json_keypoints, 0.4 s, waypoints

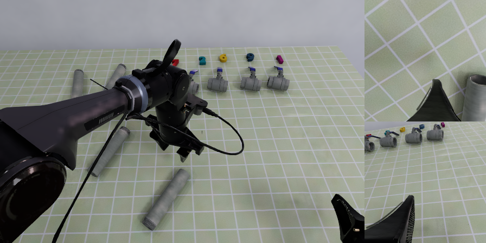R 163 -279 137, 94 4 -35, -1 -99 -15, 100. L 325 60 68, 0 1 -100, -59 -81 0, 50. Camera 32 38 551, 62 0 -78, -2 -100 -2
{"right": {"points": [50.3, -283.3, 178.6, 163.5, -219.3, 145.8, 162.0, -337.8, 128.3]}, "left": {"points": [325.2, 59.1, 188.4, 304.2, 31.5, 68.2, 345.5, 88.5, 68.5]}}

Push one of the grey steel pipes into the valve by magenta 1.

{"left": {"points": [261.3, 74.5, 187.1, 239.9, 46.5, 67.2, 280.0, 103.6, 67.0]}}
